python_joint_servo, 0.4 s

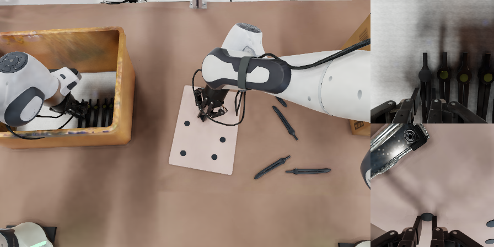R joints 37 48 2 -88 35 125 55, 453 -27 17, -39 32 -86, -64 -77 0, 20. L joints -3 17 -9 -144 12 161 -25, 449 430 21, 0 0 -100, 6 -100 0, 21. Camera 134 -24 853, 33 7 -94, 4 -100 -6
right.servo_j([0.645, 0.842, 0.037, -1.537, 0.607, 2.176, 0.960])
right.gripper.move(0.020)
left.servo_j([-0.045, 0.299, -0.149, -2.522, 0.211, 2.806, -0.436])
left.gripper.move(0.021)

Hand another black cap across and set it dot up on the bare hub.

right.servo_j([0.619, 0.662, 0.049, -1.614, 0.629, 2.102, 0.962])
right.gripper.move(0.000)
left.servo_j([0.001, 0.052, -0.220, -2.532, 0.052, 2.571, -0.307])
